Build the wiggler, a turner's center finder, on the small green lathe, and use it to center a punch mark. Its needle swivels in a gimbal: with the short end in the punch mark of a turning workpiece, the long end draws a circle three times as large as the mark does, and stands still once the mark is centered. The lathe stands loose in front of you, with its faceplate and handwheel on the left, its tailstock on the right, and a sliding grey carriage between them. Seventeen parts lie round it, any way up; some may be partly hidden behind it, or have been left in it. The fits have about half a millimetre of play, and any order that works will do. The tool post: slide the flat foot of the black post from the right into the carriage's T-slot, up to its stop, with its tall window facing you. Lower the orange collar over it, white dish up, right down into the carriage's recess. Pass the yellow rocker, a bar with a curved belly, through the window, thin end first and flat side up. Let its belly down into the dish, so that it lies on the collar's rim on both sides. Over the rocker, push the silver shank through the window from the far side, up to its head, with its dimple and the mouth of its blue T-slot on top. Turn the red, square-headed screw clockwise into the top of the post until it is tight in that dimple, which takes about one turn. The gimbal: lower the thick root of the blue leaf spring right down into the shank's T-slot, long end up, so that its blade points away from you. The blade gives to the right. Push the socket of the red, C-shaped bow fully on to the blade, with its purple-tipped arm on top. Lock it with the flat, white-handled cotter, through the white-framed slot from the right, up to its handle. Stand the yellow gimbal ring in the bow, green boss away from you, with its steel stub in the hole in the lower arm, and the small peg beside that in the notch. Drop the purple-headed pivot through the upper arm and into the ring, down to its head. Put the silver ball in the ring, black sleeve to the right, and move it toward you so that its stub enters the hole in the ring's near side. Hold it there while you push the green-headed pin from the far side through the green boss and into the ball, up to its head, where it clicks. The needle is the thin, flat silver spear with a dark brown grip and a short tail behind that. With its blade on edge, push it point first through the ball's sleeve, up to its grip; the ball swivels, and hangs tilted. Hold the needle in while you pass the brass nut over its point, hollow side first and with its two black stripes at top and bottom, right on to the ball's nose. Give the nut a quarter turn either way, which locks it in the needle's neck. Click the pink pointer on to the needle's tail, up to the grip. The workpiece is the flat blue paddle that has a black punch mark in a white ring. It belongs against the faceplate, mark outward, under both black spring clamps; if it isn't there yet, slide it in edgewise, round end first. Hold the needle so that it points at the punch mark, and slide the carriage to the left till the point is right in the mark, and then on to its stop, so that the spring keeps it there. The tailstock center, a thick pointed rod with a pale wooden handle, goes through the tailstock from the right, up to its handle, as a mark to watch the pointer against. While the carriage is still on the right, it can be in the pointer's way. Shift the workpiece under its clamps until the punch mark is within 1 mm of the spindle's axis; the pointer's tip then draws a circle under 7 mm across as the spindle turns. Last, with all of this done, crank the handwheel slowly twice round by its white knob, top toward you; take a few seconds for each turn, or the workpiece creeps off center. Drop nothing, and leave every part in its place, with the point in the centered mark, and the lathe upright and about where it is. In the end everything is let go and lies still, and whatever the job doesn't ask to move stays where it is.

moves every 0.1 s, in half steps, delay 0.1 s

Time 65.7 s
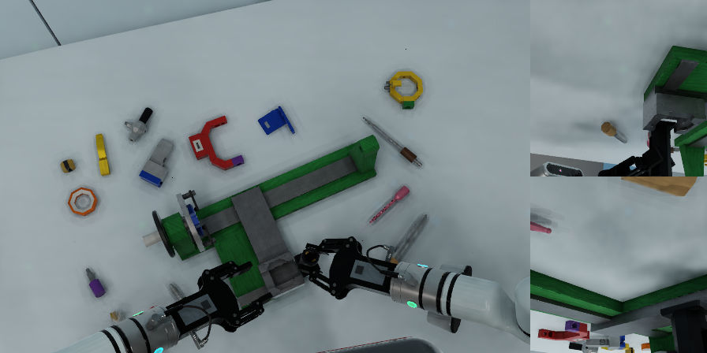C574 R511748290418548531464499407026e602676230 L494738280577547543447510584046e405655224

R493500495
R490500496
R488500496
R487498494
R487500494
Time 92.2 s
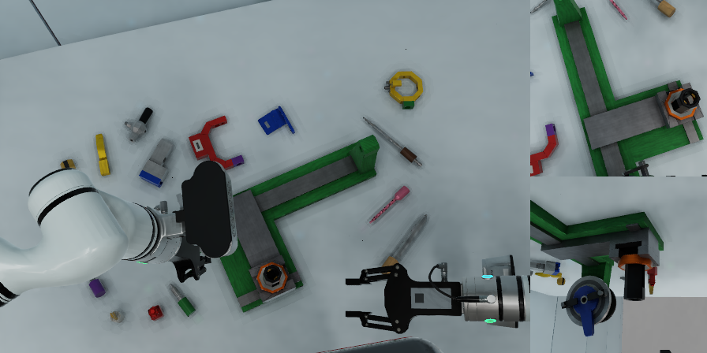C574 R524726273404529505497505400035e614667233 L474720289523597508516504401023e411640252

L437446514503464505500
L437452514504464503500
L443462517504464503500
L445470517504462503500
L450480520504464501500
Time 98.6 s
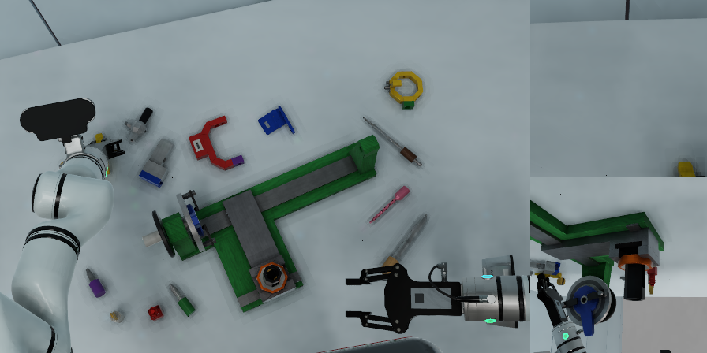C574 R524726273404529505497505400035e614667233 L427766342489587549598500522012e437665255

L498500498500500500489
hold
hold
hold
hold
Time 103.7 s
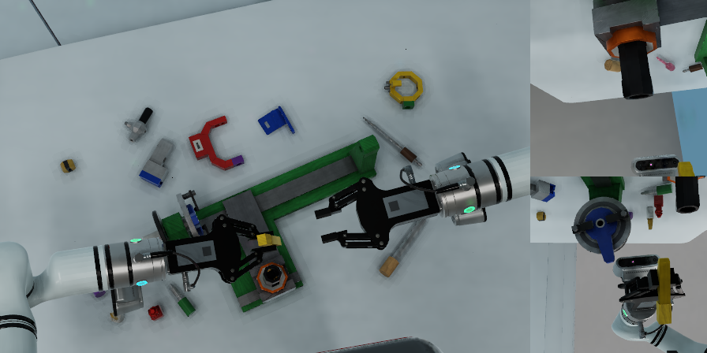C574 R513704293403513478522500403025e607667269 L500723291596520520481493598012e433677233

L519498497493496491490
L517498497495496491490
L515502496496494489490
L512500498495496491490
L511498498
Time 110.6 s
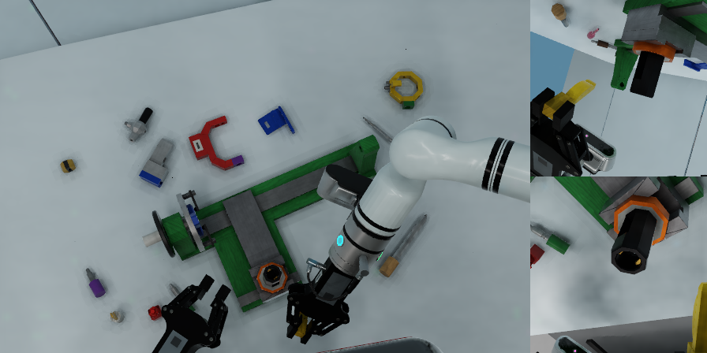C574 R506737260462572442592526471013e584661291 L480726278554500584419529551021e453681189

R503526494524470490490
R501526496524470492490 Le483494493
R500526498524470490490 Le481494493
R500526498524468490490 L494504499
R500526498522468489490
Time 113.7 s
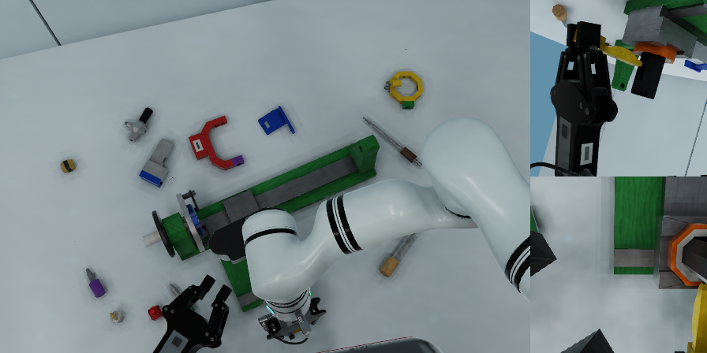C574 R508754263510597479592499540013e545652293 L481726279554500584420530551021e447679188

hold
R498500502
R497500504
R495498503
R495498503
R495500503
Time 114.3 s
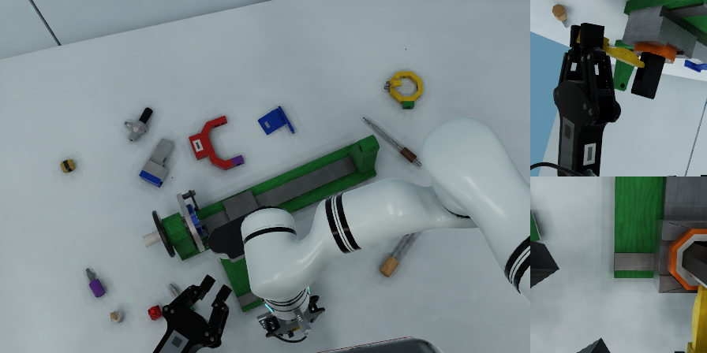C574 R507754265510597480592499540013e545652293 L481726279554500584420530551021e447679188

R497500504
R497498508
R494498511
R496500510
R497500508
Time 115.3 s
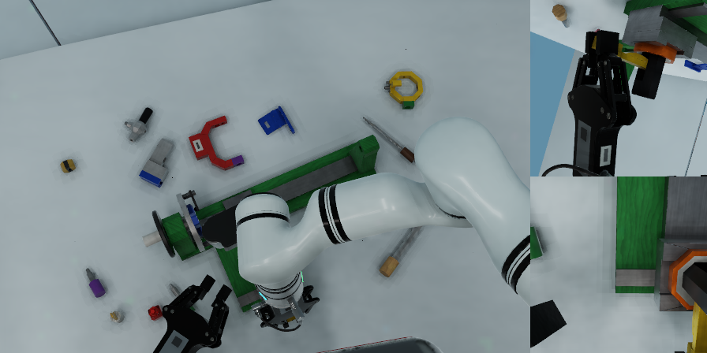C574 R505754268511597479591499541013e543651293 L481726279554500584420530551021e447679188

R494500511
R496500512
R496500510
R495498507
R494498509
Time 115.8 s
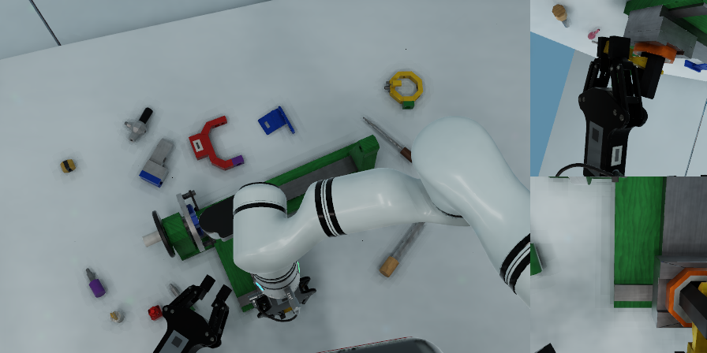C574 R504754271510597480591499540013e542650293 L481726279554500584420530551021e447679188

R497500508
R497504504
R497506504
R498510502
R498514500
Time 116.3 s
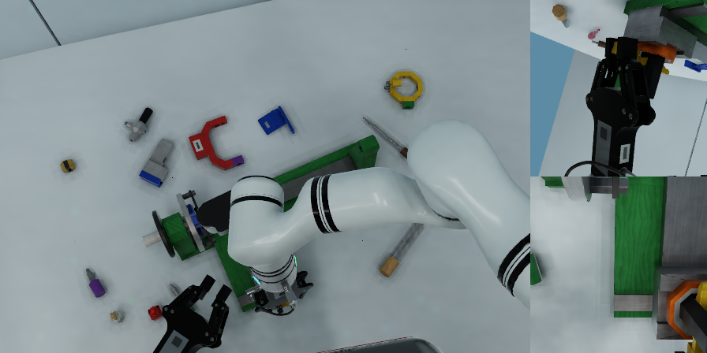C574 R503755273510597480592499540013e541650292 L481726279554500584420530551021e447679188

R498510498
R500504498
R500500500
hold
R500498500
hold
R500498500500500500514
R500498500500500500511
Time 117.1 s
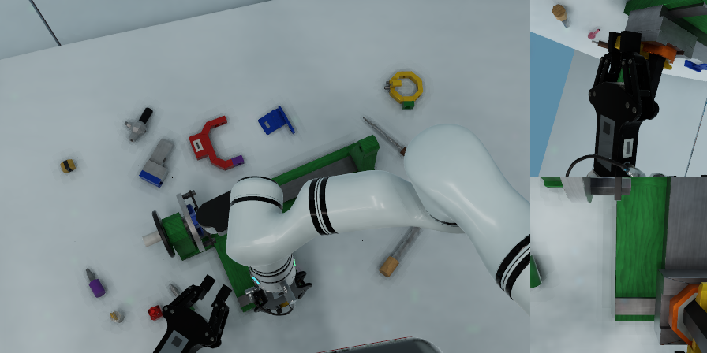C574 R503756273510597480591499540015e541651291 L481726279554500584420530551021e447679188

R500500502500500500508
hold
hold
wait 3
R499476504 L488490524491500509510
R496452510 L476482551481502519510
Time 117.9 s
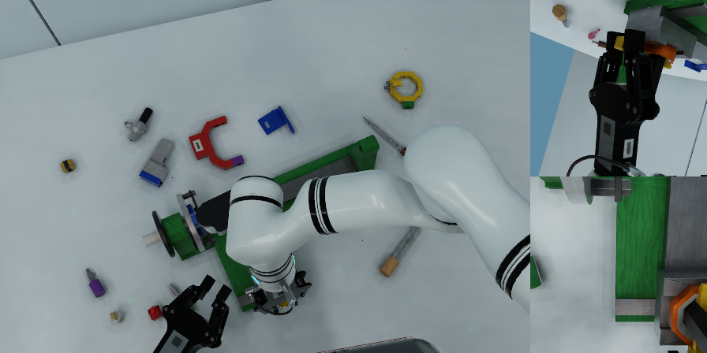C574 R503755273510597479591499540023e541650292 L481726280554502584420530551023e446679187

R496460514 L474486536487500518507
R497456516 L477498531487500518500
R496440514 L479498541481502517500
R493442517 L477492541485502518500
R498472514 L477498545482504521500
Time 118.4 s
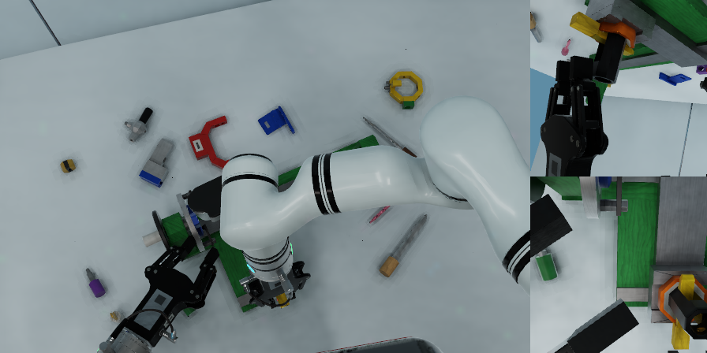C574 R501741276510597479591499541023e542644295 L474723292553524582415525547031e434671183

R501494506 L473502556478504525500
L478498539491504521500
L478498539491504521500
Re496488501 L475504553478504521500
Re496488501 L474492547491506521500
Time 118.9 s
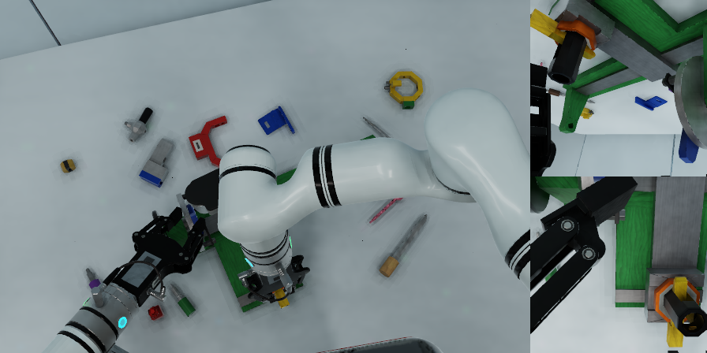C574 R502740276510597479591499541023e542642296 L470724302549544575413523544031e416663194

R496498501 L470492548492506523500
L478504551478504521500
L473484554493504521500
L474480561495504521500
L477502553478504521500
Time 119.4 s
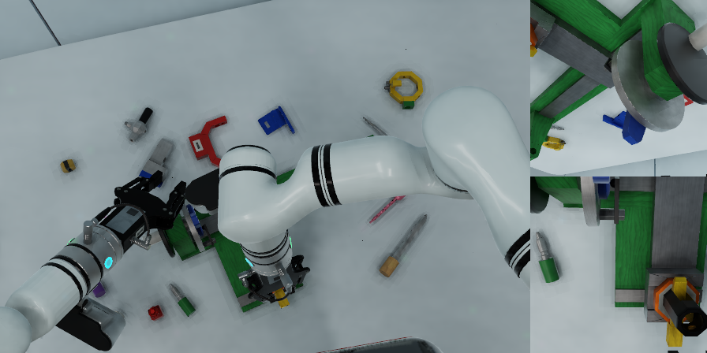C574 R501740276510597480591499540023e541641296 L464726313542564565411514544031e401637230

L481484558491504517500
L487492557494504515500
L480526547481502517500
L491506553490504515500
L504522537495502507500
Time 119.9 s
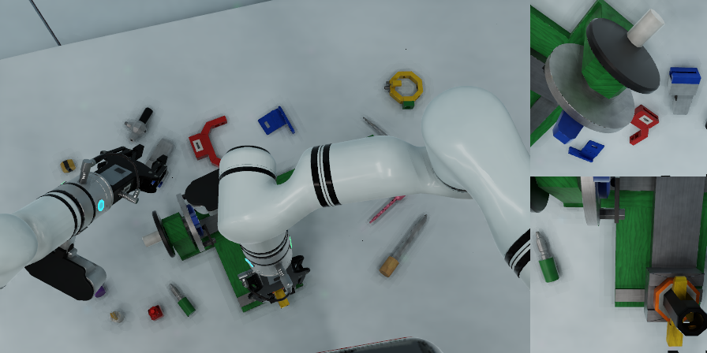C574 R501740276510597480591499540023e541640296 L456728326532576557411504545031e408623252

L502530511489498504500
L502538511489496508500
L502526512486496500500
L501534516484496499500
L502526514486496498500
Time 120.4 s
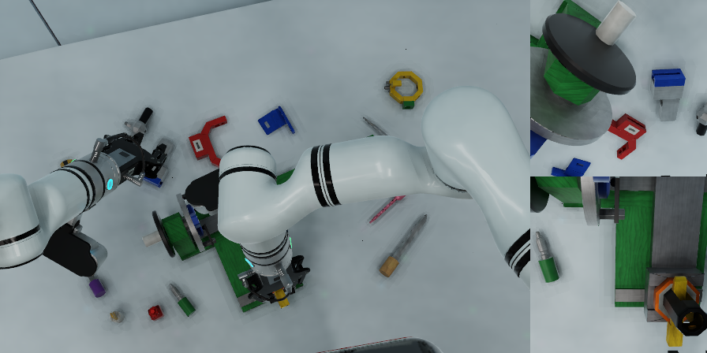C574 R501740276510597480591499540023e541640296 L454734331526581553412497547031e413626258

L506532513486498498500
Re496488501 L504534511488496496500e497572483
Re496488501 L504542499488494496500e501568484
R497498504 L501542492492498501500
L504526499
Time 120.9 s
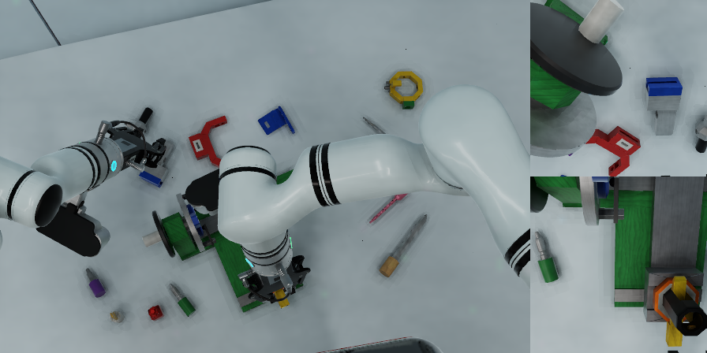C574 R501740276510597480591499540023e541639297 L453741335523585547411499546031e415636258

L506518503496500499500
L504516501
L506514501
L504514501498500502500
L504514501
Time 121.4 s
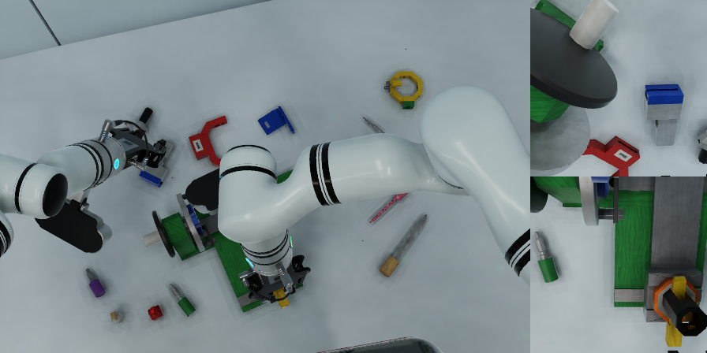C574 R502740276510597480591499540023e541639297 L452746336522586545411499545031e418641258

L508510503e507520497
L506506501e503518494
L503506494
L503504496
L504502499
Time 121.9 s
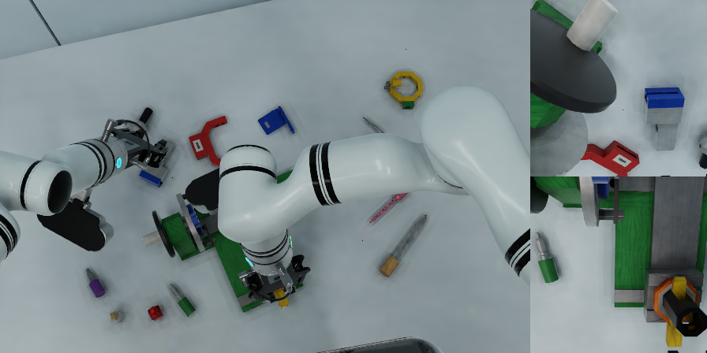C574 R501740277510597480591499540023e541639297 L453747336522587545411499546031e419644258

L504502499
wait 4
L500526500
L500550500
L505542495
L509534497
L504536503498500498500
L505540495
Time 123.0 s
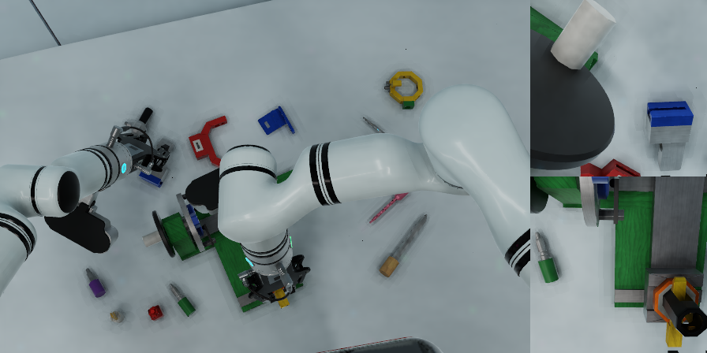C574 R501740277510597480591499540023e541639297 L452755337522586545411498546031e423651258

L509524493
L508518499
L503518507
L507518505
L512512504
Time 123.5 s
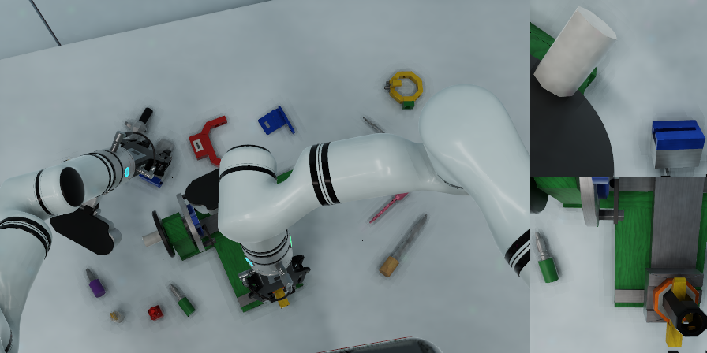C574 R501740277510597480591499540023e541639297 L452762338522587545411499546031e430657258

L510510504
L507508505
L507510505
L509510506
L510506504
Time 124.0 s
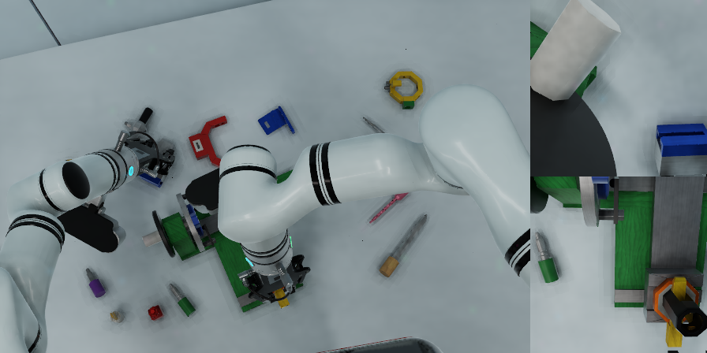C574 R501740277510597480591499540023e541639297 L453765339522587544411499546031e435660259

L508502501
hold
L500498502500500500468
L500498502500500500468
L502498502500500500479
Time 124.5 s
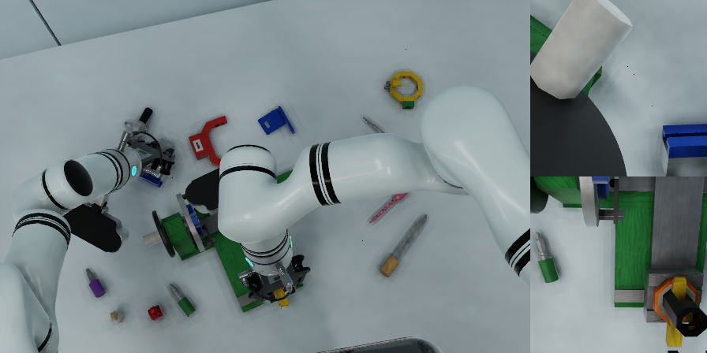C574 R501740277510597480591499540023e541639297 L454765339523587544411500546022e437660259

L502498500500500500479
L500500500500500500479
L496500501
hold
L504498501
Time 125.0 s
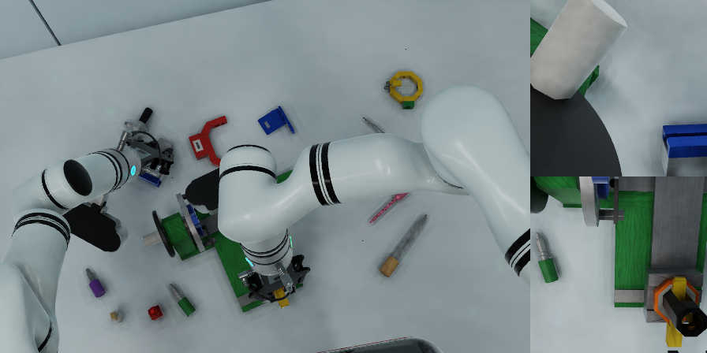C574 R501740277510597480591499540023e541639297 L453765339522587544411499546022e436660260

hold
hold
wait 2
R498482514496512510500 L498474498
R497464530493522521500 L499448496
R502460541492524523500 L497434493497500495490
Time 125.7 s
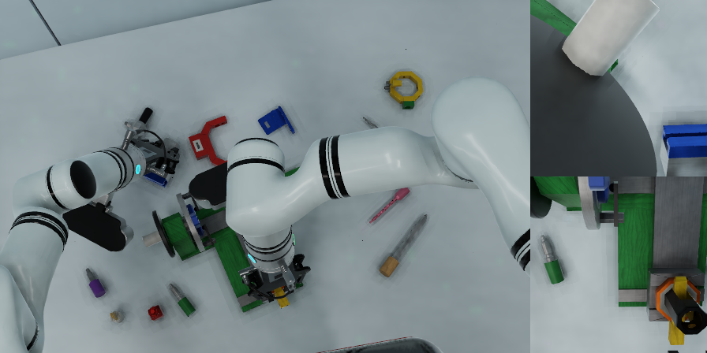C574 R500736278502597477594507534023e547638299 L457760338524587543411502545022e432657259

R504466537495522519500 L505432495492496489490
R502472527495518517500 L517442495492496487490
R500472524493518517505 L525442494492494485490
R500470526493520517505 L530440491489494482490
R501472529495518515500 L532436493489494482490
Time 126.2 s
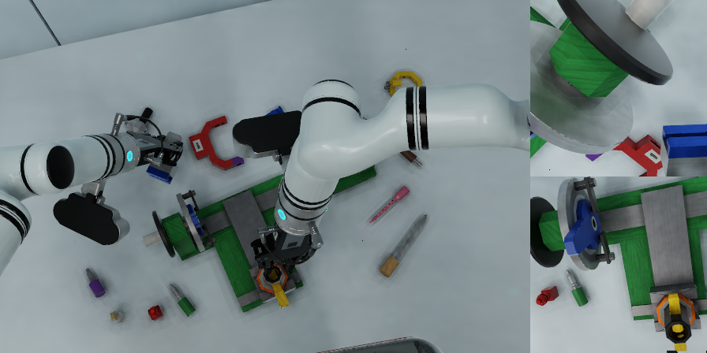C574 R500729285483595473596523519026e564635305 L461747335532587538410515541022e422648259

R501470529493520517500 L536438492487492480490
R499466530493522519500 L538438488485494477490
R504474527495518515500 L532452493489494482490e496496499
R503468529493518519500 L536458492487492480490e500502500
R501460535490524523500 L546460481484492475490
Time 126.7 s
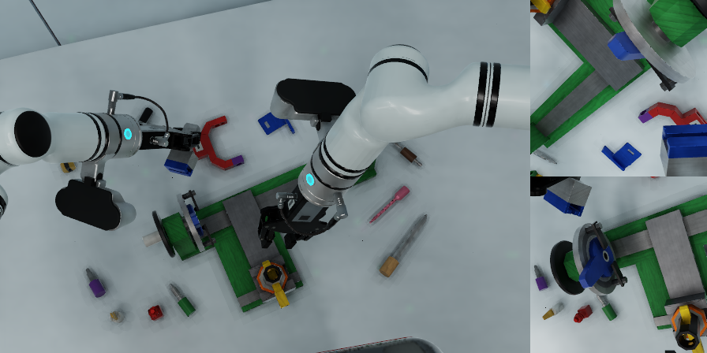C574 R499720292461588472591540501028e581635304 L470731333547583530413537532022e420643260

R504458541492528523500 L556460479480492471490
R504460537492526523500 L555466483480492471490
R504476523494516515500 L536482490488496484490
R505480521494516513500 L536488490490496484490
R498472522494518515500 L538486490489494482490
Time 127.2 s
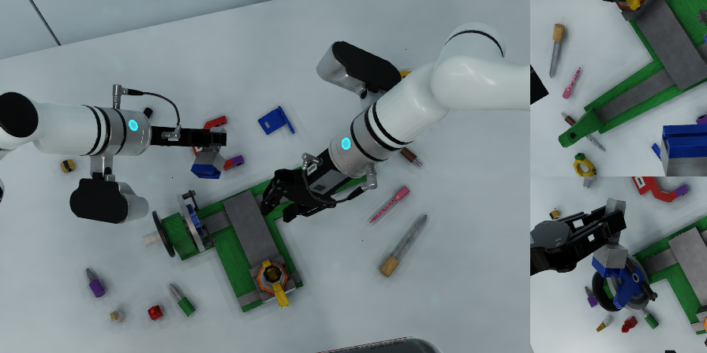C574 R499711300442578476581555481028e594637300 L480724329561576522421558520022e422644261

R502476525495516515500 L539488486489494482490
R502488512497508508500 L524492492494498489490
R503490509495508505500 L519496493493498491490
R498484510497508508500 L521494493494496489490
R500488512497508508500 L523492494494498489490
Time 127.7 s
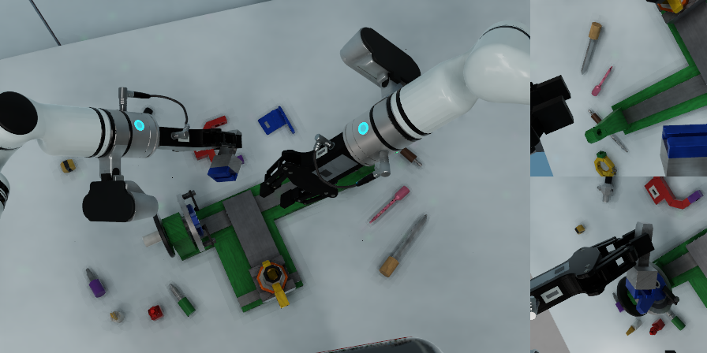C574 R499706305433571480574561472028e600638297 L487722327568571519427567513022e424646261

R500488510497508508500 L517498495493498491490
R500490510497508506500 L519496495495498491490
R501490508499506506500 L519494495497498491490
R499490506499506506500 L515496494495498493490
R501492506497506506500 L515496494495498493490
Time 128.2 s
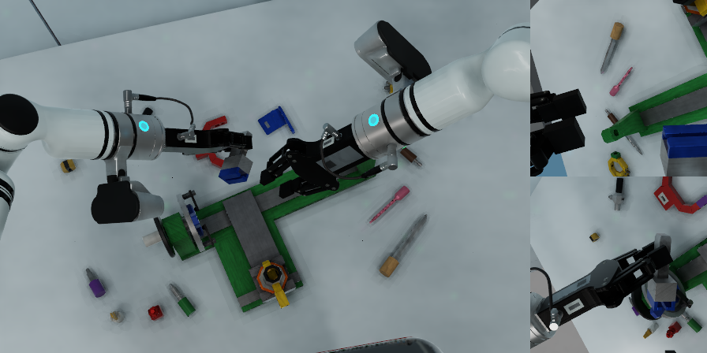C574 R498704307428567482569565467028e602640295 L489721326572568518430571509022e426647262

R501494504 L512496498
L508498499
L504500499
L504498499
L504498499
L504498499
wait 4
R483520507
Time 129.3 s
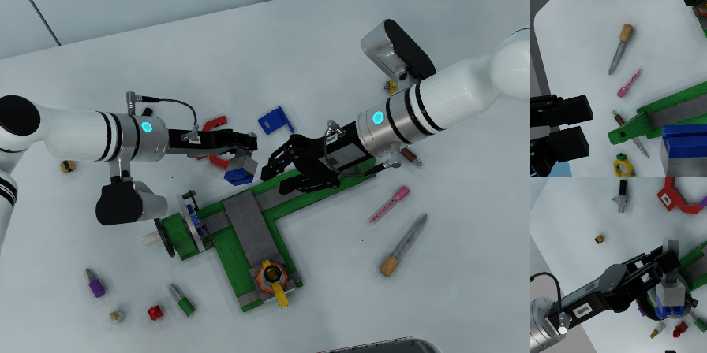C574 R499703307427566483567566465028e603641294 L491721325573566517432573507022e426648262

R467538515500498500500
R472528508
R473522504
R473526506
R473528504
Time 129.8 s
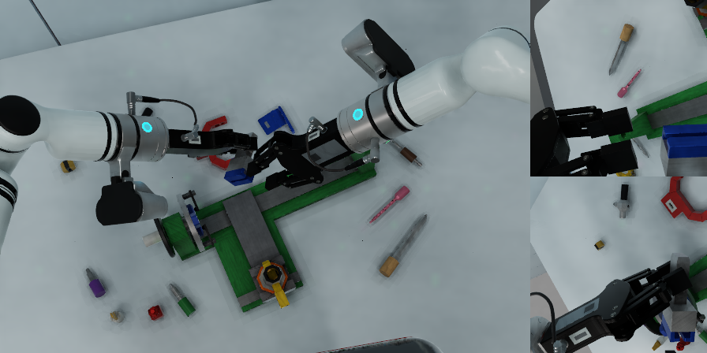C574 R493710311427566483567565465028e597645296 L491721325573566517432573507022e426648262

R482514501
R484512497
R484514499
R484514497
R486510498
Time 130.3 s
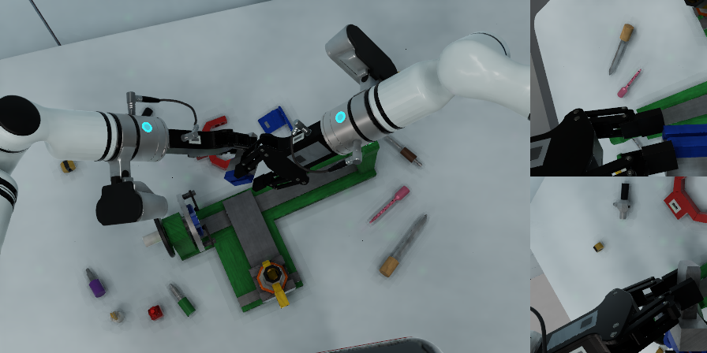C574 R489714311427566483567566465028e592648297 L491721325573566517432573507022e426648262

R486510496
R486510496
R486510496
R488510496
R492506497
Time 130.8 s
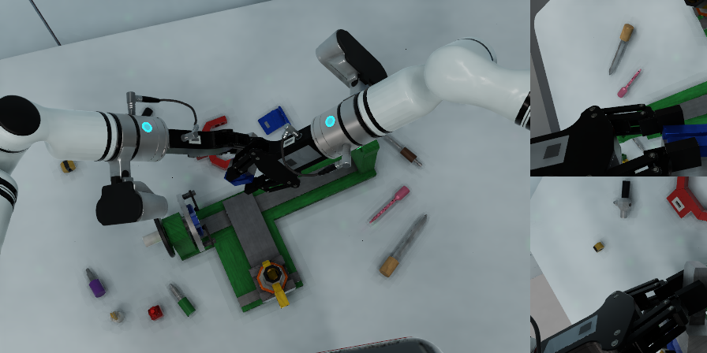C574 R487716311427566483567566465028e590649297 L491721325573566517432573507022e426648262

R496502497
R496500499500498500472
R496500499500498500472
R496500497500500502480
R498500498500500502480
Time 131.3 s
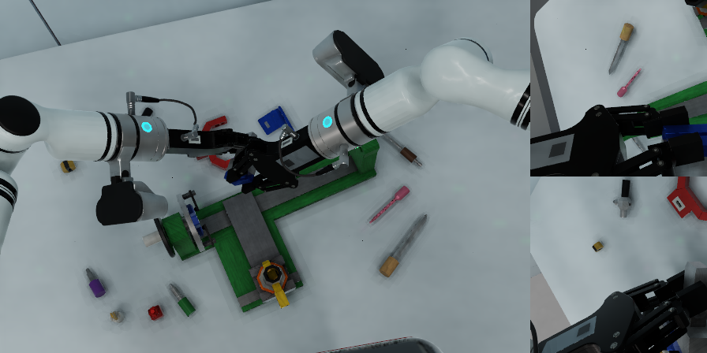C574 R486717311427566482567566466022e589649297 L491721325573566517432573507022e426648262

R498500498500500500480
hold
hold
hold
hold
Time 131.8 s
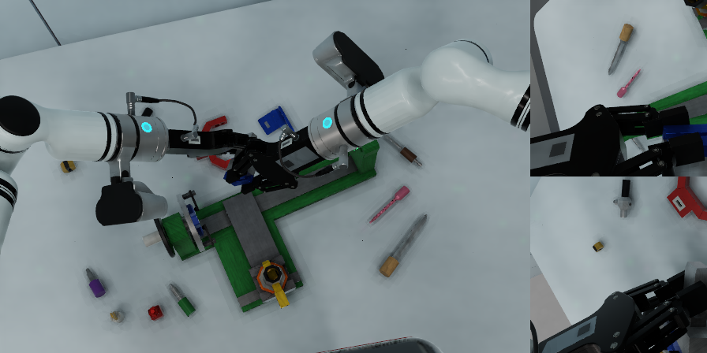C574 R486717311427566482567566466022e590650297 L491721325573566517432573507022e426648262

L502500500500500500514
L502500500500500500511
L502500500500500500508
L496502499
L496502499
L496504501
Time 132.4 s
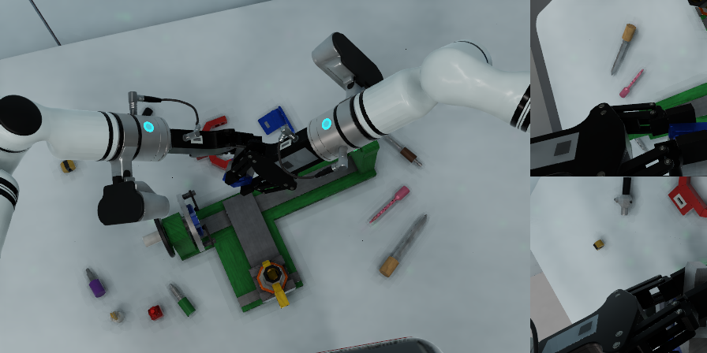C574 R486716310427565482567566466022e589650297 L491721325574566517433574507032e426648262

L496504501
hold
L483484493
L465466490
L443466489502496500500
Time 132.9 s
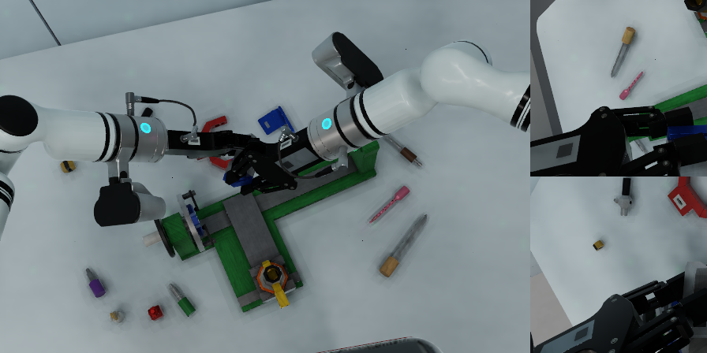C574 R486716310427566482567566466022e590650297 L488718324573566517432573508032e422647259

L438474482504496501500
R499504506496510499490 L434500469508494503500
R496510514490520498490 L437516462512490504500
R498512512490522496490 L440524458512490504500
R498512512492522497490 L440526460510490504500
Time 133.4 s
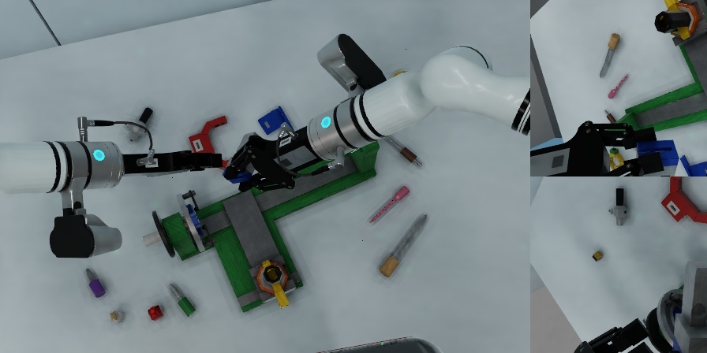C574 R486718313426566488563562454022e590650296 L475717316572565525431572511032e410646245

R496510512492522499490 L440526460510490504500
R498510514492522497490 L442526460510490504500e476522419
R498510512492520497490 L442526458512490504500e483526416
R495510515492522499490 L444530455512490504500
R496510514492522499490 L446530455510490504500
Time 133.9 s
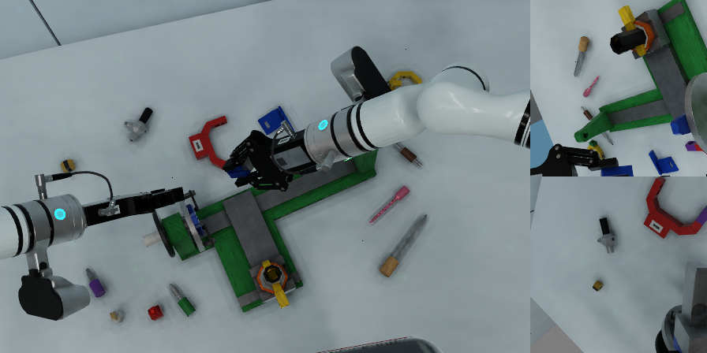C574 R485721316426567496554556438022e591649296 L463722307568564536429569514032e404651227

R496510514492522497490 L450534460514486504500
R495508515492524497490 L454540458520484503500
R496504514494518497490 L466538462516486503500
R495508515494522497490 L477544468516484503500
R495512519490530496490 L480550473524482504500
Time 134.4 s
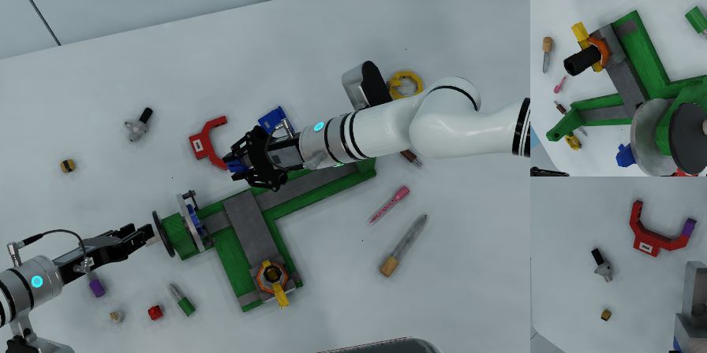C574 R484724319429570507539548422022e590647298 L452731297561560552424563517032e407657207

R492510515490528496490 L487560468524478502500
R489508517490530496490 L492558472526478502500
R491514507490530496490 L500532486514486498500
R493518503489528494490 L505510495501492494500
R496522497487530494490 L499498504
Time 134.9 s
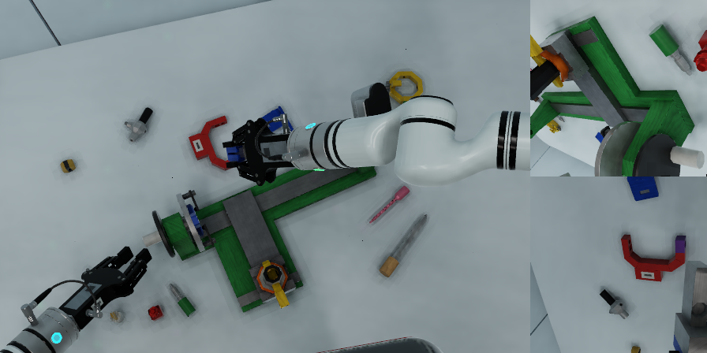C574 R483728325436574521511536407022e586649298 L450742292551550570419556518032e421669193

R496520497486532496490
R495520493486530496490
R497520491485532495490
R496520489485532495490
R496520487486532496490
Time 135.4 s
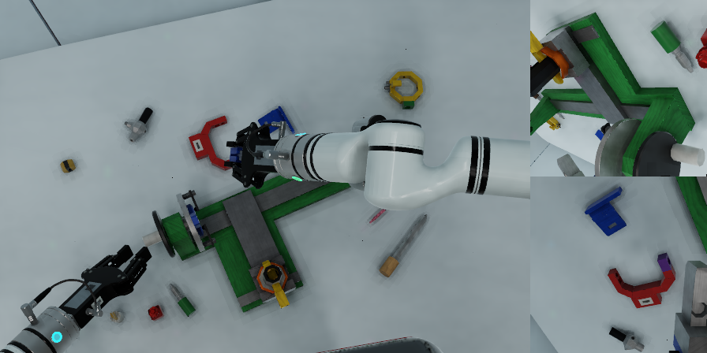C574 R484733325448580529482523404022e579658294 L450742292551550570420557518032e421669193

R498520488487532494490
R499520484485532494490
R497518483485532495490
R495516481486532496490
R499516480486532496490
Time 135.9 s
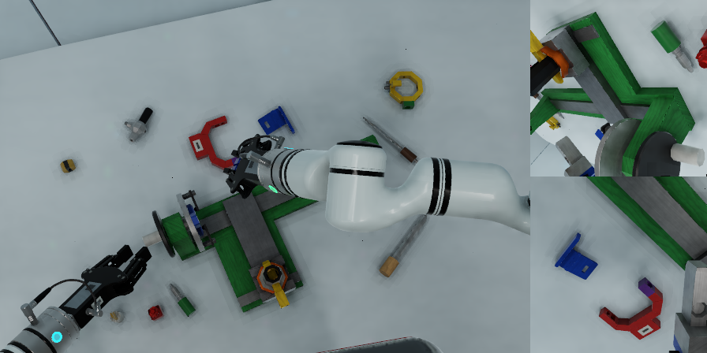C574 R484737324460586533455513411022e571663291 L450742292551550570420557518032e421669193

R498516475486532496490
R500518476485532495490
R498518473485532495490
R500518476487532494490
R500518474487532494490e457486501
